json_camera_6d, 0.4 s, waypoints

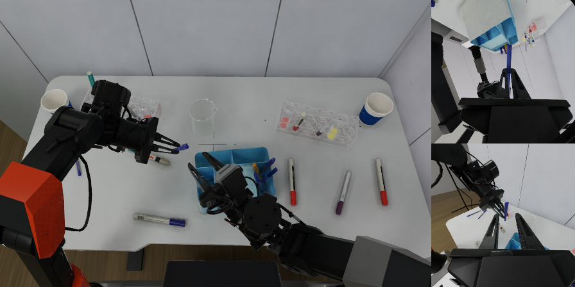R -32 40 626, -65 -68 35, 76 -58 29, 31. L -91 11 703, 81 26 53, 22 -97 13, 7. Camera 853, -1 -45 -89
{"right": {"position": [-0.032, 0.040, 0.626], "rotation": [-0.006, -0.457, -0.890, 0.763, -0.577, 0.291], "gripper": 0.031}, "left": {"position": [-0.091, 0.011, 0.703], "rotation": [-0.545, -0.010, 0.838, 0.224, -0.965, 0.135], "gripper": 0.007}}

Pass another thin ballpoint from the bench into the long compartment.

{"right": {"position": [-0.063, 0.009, 0.642], "rotation": [-0.021, -0.470, -0.883, 0.762, -0.579, 0.290], "gripper": 0.031}, "left": {"position": [-0.091, 0.011, 0.703], "rotation": [-0.545, -0.010, 0.838, 0.224, -0.965, 0.134], "gripper": 0.000}}
